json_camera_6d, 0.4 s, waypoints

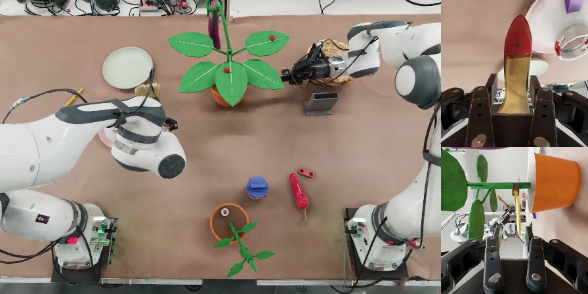R 244 -273 1048, -98 21 -7, 0 35 94, 36. L -238 -95 956, -34 -39 86, -94 23 -27, 38. Camera 1053, -1 -35 -94
{"right": {"position": [0.244, -0.273, 1.048], "rotation": [-0.220, -0.912, 0.345, 0.003, 0.353, 0.935], "gripper": 0.036}, "left": {"position": [-0.238, -0.095, 0.956], "rotation": [0.091, 0.892, 0.443, -0.937, 0.227, -0.266], "gripper": 0.038}}

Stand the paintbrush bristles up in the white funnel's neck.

{"right": {"position": [0.244, -0.273, 1.048], "rotation": [-0.220, -0.912, 0.346, 0.004, 0.353, 0.935], "gripper": 0.035}, "left": {"position": [-0.322, -0.131, 0.939], "rotation": [0.168, 0.759, 0.629, -0.858, 0.427, -0.286], "gripper": 0.000}}
